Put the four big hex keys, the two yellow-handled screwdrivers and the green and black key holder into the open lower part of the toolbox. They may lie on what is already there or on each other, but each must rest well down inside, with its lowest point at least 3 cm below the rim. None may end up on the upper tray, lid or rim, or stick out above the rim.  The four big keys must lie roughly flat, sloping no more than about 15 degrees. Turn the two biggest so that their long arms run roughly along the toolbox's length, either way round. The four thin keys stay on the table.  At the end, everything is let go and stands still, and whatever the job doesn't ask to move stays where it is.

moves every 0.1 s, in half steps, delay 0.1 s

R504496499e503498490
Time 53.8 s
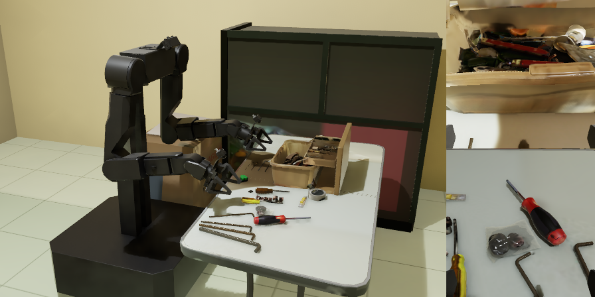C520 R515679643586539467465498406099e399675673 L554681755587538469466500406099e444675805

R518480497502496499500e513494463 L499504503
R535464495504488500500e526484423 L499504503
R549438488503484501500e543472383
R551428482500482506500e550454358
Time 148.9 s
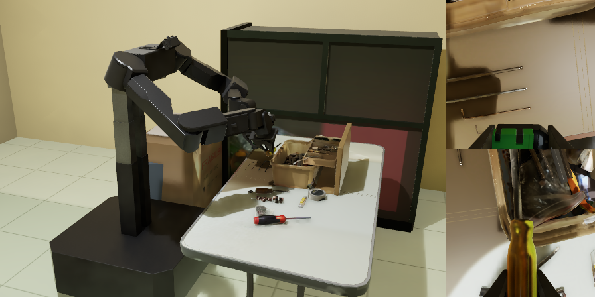C520 R550666699531589532589485456021e478616634 L541677743527595487452501412038e520624822

R548518531493486503500 L520482535496490500500e497472531
R550514541494486502500 L531478546499488496500
R550518541494480502500 L530474538497488497500
R552520534493486503500 L528474534497490497500
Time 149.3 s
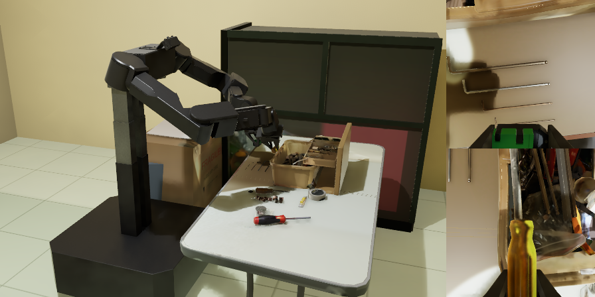C520 R557667709526590535595483474021e487612645 L544676752527595488459501409038e518621828

R553530531494490502500 L527478543497488499500
R552546529494488502500 L528480549497486499500
R541546512493496505500 L523484538497490499500
R532554498495506504500 L511490517
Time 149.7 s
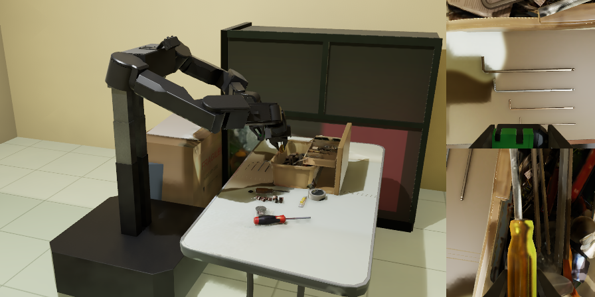C520 R564672719522590537598482488021e495608658 L549673761529595491466501406038e516618834

R529566487497508503500 L505494496
R524580478494510507500 L503496492
R517578489494508507500 L503496492
R507560495498506505500 L503496492
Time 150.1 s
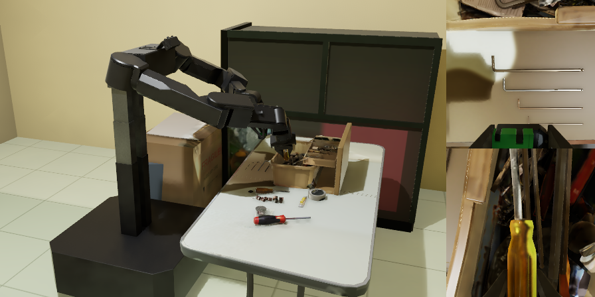C520 R570681719523590537597480488021e498607668 L549673762529595491466501406038e515617835

R502550489496508506500e502518532 L503496492e507492495
R500538483496508506500 L502496495e507490495
R498528494502510506500 L506494498
R497520503501506504514 L506492498
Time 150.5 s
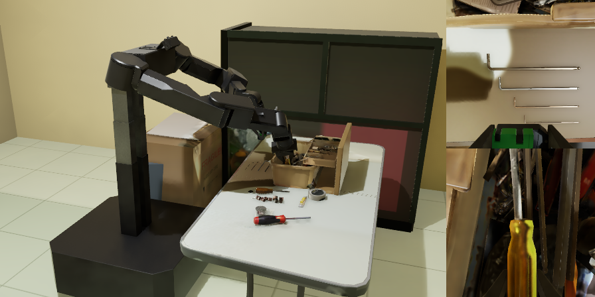C520 R570686717523591534597480488021e499608672 L548673761528595489466499406038e515617835

R495518504502504506512 L504496499
R495518504502504506508
R497518499500506504500
R498518494499506503500
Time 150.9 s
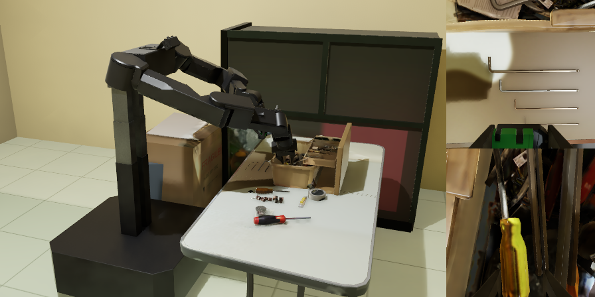C520 R570686718522591535597481487032e499609673 L549672761529595489466500406038e516616835

R497516497
R492492497
R493464498
R490436502
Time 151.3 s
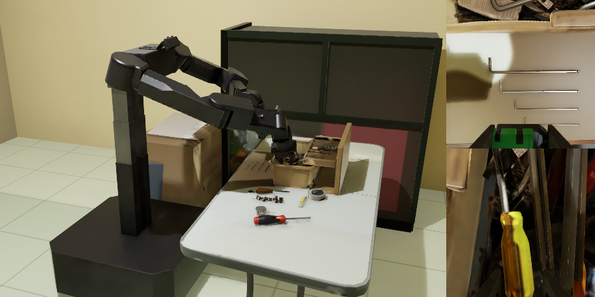C520 R569686716521592532597484483032e498610671 L549672761529595489466500406038e516616835

R484418502503494497500
R489438511504492494500
R489432511503492492500
R482428503500494494500
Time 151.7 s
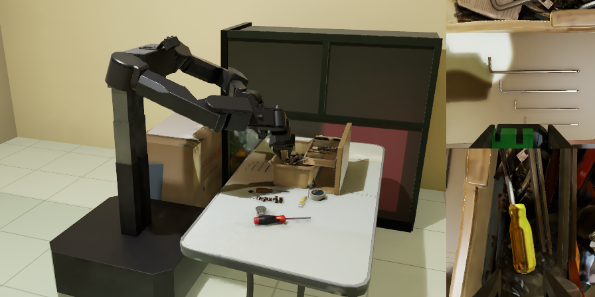C520 R566678715519593532597486482032e496610662 L549672761529595489466500406038e516616835

R481424496503492492500
R490448497502492493500
R491454499502494493500
R485456499502494493500
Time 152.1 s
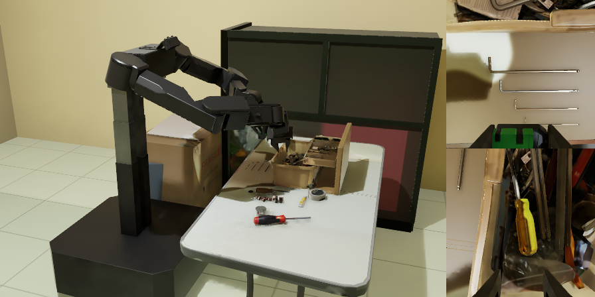C520 R563670714519592533597486482032e494609656 L549672761529595489466500406038e516616835

R484456493502494493500
R486464491500494494500
R488466496500494494500
R487466501502494495500
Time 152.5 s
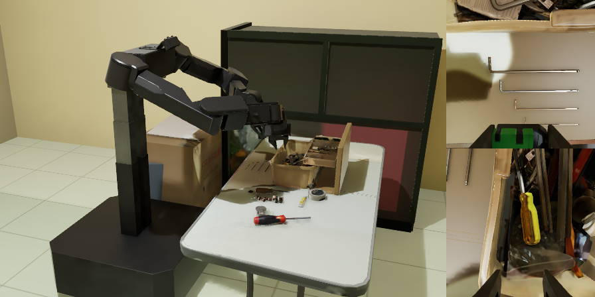C520 R561667711520592533597485483032e492609652 L549672761529595489466500406038e516616835

R490466497502496493500
R492466495500496494500
R488468496500494496500
R492472501500494494500
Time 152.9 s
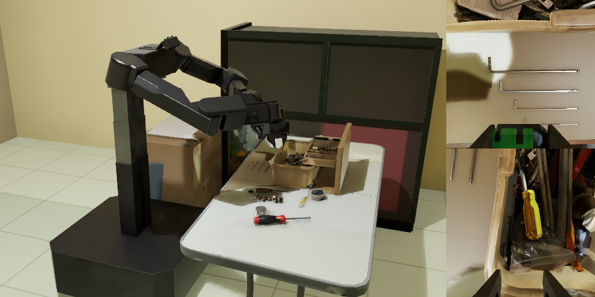C520 R560665710520592534597486482032e491609650 L549672761529595489466500406038e516616835

R496472501500494494500
R497476503500494494500
R499476503500496494500
R499478503500496494500
